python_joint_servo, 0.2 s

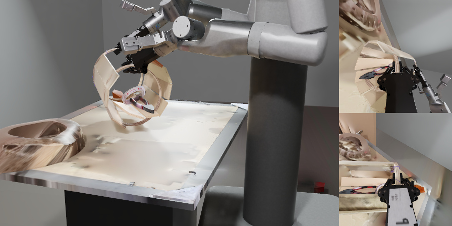R joints 14 23 -17 -97 5 44 22, 559 -160 249, 75 35 -57, 52 -84 16, 16. L joints 14 4 17 -111 -81 10 33, 452 65 217, 82 -31 -47, 36 -35 86, 14. Camera 78 1246 379, 19 -95 -24, -98 -20 0
right.servo_j([0.245, 0.408, -0.293, -1.692, 0.080, 0.766, 0.382])
right.gripper.move(0.016)
left.servo_j([0.242, 0.077, 0.301, -1.937, -1.417, 0.176, 0.578])
left.gripper.move(0.014)

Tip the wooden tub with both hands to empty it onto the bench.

right.servo_j([0.414, 0.400, -0.371, -1.590, 0.058, 0.820, 0.443])
right.gripper.move(0.000)
left.servo_j([0.181, 0.040, 0.268, -1.904, -1.466, 0.183, 0.638])
left.gripper.move(0.000)
